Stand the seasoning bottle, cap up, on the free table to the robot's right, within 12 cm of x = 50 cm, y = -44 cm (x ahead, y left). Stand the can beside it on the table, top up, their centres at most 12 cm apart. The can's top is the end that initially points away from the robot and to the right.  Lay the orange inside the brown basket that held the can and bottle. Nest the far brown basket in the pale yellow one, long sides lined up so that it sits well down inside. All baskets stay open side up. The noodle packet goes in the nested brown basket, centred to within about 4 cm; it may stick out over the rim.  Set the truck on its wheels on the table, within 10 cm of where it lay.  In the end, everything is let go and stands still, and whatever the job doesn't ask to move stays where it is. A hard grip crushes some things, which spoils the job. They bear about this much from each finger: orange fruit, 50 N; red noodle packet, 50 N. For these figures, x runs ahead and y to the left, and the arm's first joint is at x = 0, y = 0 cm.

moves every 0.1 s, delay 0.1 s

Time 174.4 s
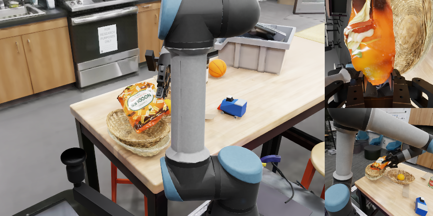C531 R498632493481550416511587549030

R486503498500493500490
R493503499500496500490
R497502500
R498502500
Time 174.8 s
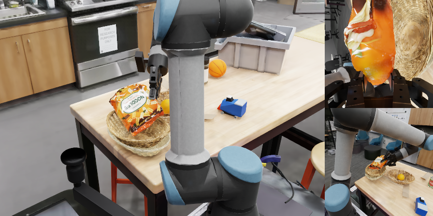C531 R493632492488551415507586550030

hold
hold
hold
hold
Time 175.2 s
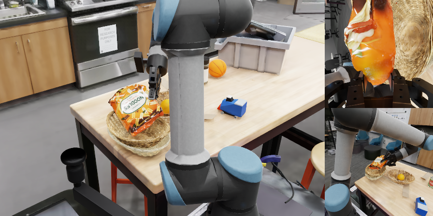C531 R493633492489551415507586550030

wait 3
R501501500497496497490
R502503500493491494490
R502505500490486491490
R502506500488483489490
R502506500487481488490
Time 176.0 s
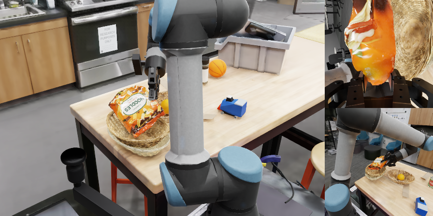C531 R493633492496547412507588547030

R502506501487481488490
R502511501487482488490
R502515501488483489490
R501513501491488492490
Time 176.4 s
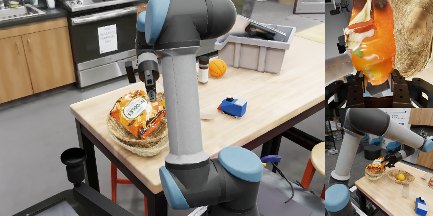C531 R494635492514537408509592538030

R501509498499492495490
R501504495506496497490
R500501493512498498514
R500499491515499499509
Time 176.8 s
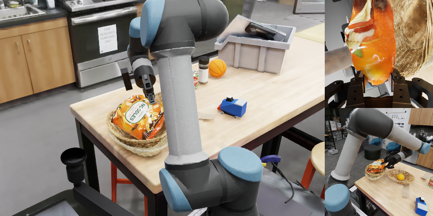C531 R494638492523533409511593536030

R500497490517499500528
R501496490518500500528
R501497490517500500537
R501498491516500500527
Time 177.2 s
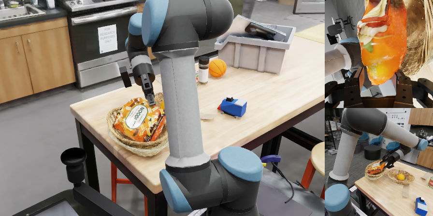C531 R494638490524545414511587548044

R501500490518500500528
R501502490520500500517
R501504489524500500521
R502506488527500500517
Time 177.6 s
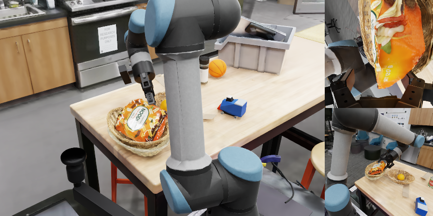C531 R494638488524557421511579561070

R503500496522500500512
R504494504515500500509
R505482514509500500500
R506471520504500500500
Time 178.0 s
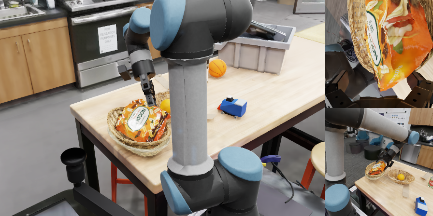C531 R494639487524570433511567574085

R506459523
R506449523
R506442523
R506437522
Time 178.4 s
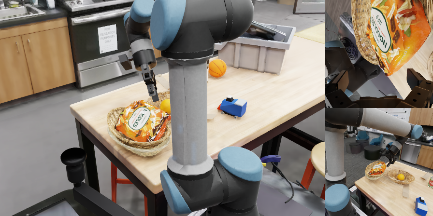C531 R496630492524572435510565575085

R505451517
R504466511
R503480506
R502490503
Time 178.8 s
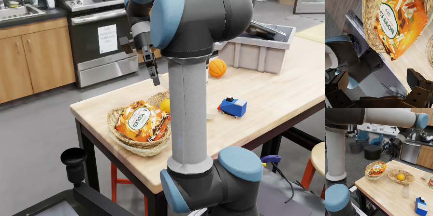C531 R496618497524572435510565576085

R502495502
R501498501
hold
hold
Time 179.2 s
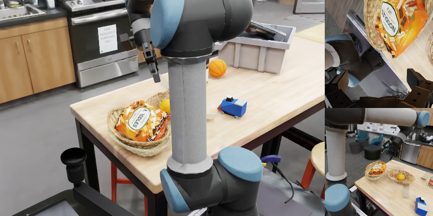C531 R497616497524572435510565576085

hold
hold
hold
hold
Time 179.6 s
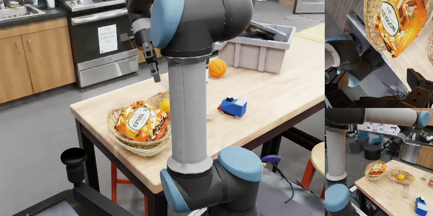C531 R497616497524572435511565575085

hold
hold
hold
hold
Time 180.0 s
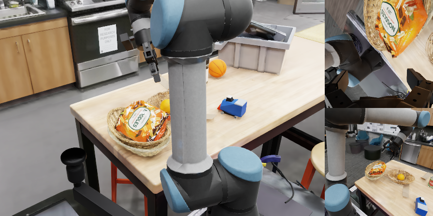C531 R497616497524572435511565576085

hold
hold
hold
hold
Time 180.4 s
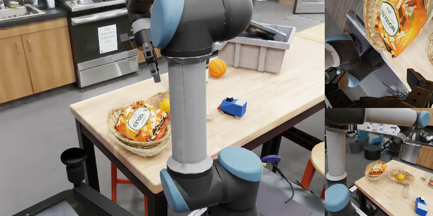C531 R497616497524572435511565575085

done
